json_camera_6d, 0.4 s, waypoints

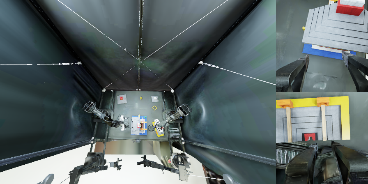R 274 440 1036, 19 37 91, -32 -85 42, 24. L -113 354 923, 65 20 73, 20 88 -43, 60. Camera 1234, 1 -43 -90
{"right": {"position": [0.274, 0.440, 1.036], "rotation": [-0.929, 0.367, 0.042, -0.318, -0.852, 0.417], "gripper": 0.024}, "left": {"position": [-0.113, 0.354, 0.923], "rotation": [0.731, -0.423, -0.535, 0.199, 0.883, -0.426], "gripper": 0.060}}

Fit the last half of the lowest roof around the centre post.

{"right": {"position": [0.278, 0.439, 1.042], "rotation": [-0.923, 0.381, 0.058, -0.327, -0.854, 0.405], "gripper": 0.023}, "left": {"position": [-0.112, 0.354, 0.923], "rotation": [0.731, -0.423, -0.535, 0.199, 0.883, -0.425], "gripper": 0.060}}
